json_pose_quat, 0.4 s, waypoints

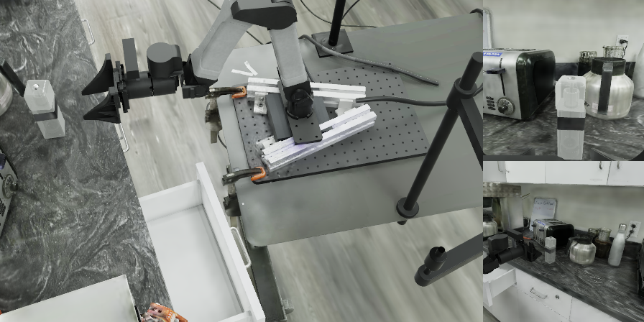R 492 1 288, 100 0 4, 0 -100 1, 66. Camera 321 874 1334, -11 -53 -84, -98 19 0
{"arm": {"position": [0.492, 0.001, 0.288], "rotation": [0.001, 0.694, 0.003, 0.720], "gripper": 0.066}}

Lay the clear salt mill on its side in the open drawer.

{"arm": {"position": [0.516, -0.009, 0.286], "rotation": [0.013, 0.690, -0.011, 0.724], "gripper": 0.074}}
